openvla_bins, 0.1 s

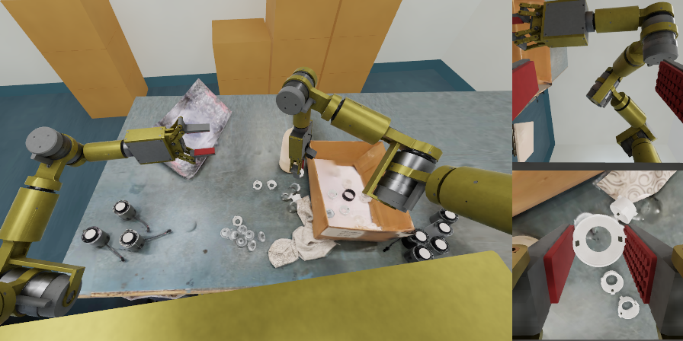R 154 1 798, 12 62 78, -46 73 -51, 34. L -116 -80 585, 99 -11 8, 0 -58 -82, 81. Base. Head -8 55. Camera 794, 1 -57 -82

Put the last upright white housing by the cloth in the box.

137 121 120 127 120 116 82 128 128 128 128 128 128 249 128 128 128 128 128
